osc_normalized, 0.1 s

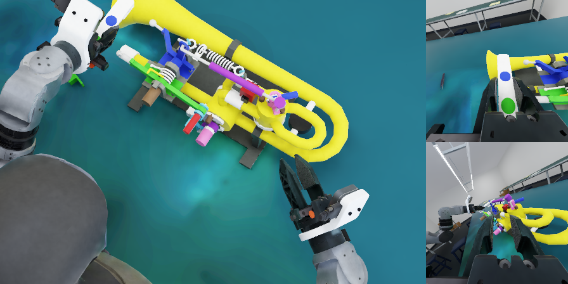R 289 -178 185, 68 71 15, 68 -55 -50, 26. L 401 182 177, 89 -7 -45, -15 -98 -14, 24. Camera 6 -175 949, 33 14 -93, 40 -92 0

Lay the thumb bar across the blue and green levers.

[0.000, 0.000, 0.000, 0.000, 0.000, 0.000, 0.38, 0.000, -0.009, -0.005, 0.002, -0.002, 0.006, 0.86]
